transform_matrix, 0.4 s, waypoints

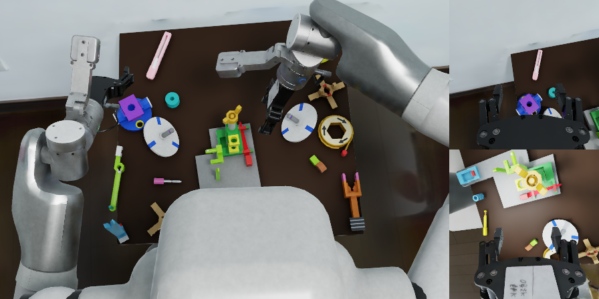R 394 -72 237, -16 27 -95, 97 -15 -21, 65. L 463 238 305, 80 -8 -59, -12 -99 -2, 70. Camera 10 23 1291, 28 -1 -96, -3 -100 0
right matrix: 0.201 0.967 -0.159 0.394 0.951 -0.153 0.269 -0.072 0.236 -0.205 -0.950 0.237; gripper: 0.065
left matrix: 0.582 -0.121 0.804 0.463 -0.088 -0.992 -0.085 0.238 0.809 -0.022 -0.588 0.305; gripper: 0.070

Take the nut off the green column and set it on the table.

right matrix: 0.198 0.969 -0.147 0.398 0.955 -0.156 0.254 -0.076 0.223 -0.191 -0.956 0.237; gripper: 0.066
